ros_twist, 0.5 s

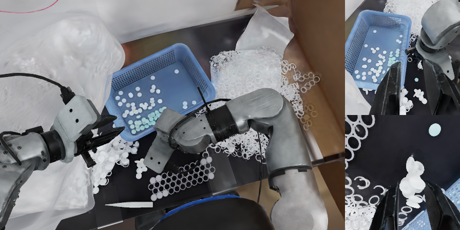R 224 -8 41, 0 -1 -100, 72 70 -1, 24. L 247 96 236, 24 -79 -57, -94 -34 7, 21. Camera 104 24 705, 27 -7 -96, -26 -97 0

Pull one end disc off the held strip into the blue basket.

right_twist: {linear: {x: 0.000, y: 0.000, z: 0.019}, angular: {x: 0.00, y: 0.00, z: 0.00}}
right_gripper: {position: 0.000}
left_twist: {linear: {x: 0.000, y: 0.000, z: 0.000}, angular: {x: 0.00, y: 0.00, z: 0.00}}
left_gripper: {position: 0.020}
